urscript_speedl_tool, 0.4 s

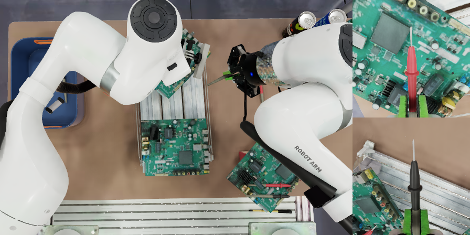R 148 671 141, -32 94 9, 38 21 -90, 11. L -44 695 194, -4 99 12, -24 10 -97, 10. Camera 846, 1 100 4, 100 -1 0

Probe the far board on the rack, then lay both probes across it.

speedl(in_tool([0.029, 0.014, -0.003, -0.17, 0.37, 0.57]), a=5) # right
rq_move(255) # right
speedl(in_tool([0.048, 0.037, 0.021, -0.20, 0.25, -0.47]), a=5) # left
rq_move(255) # left
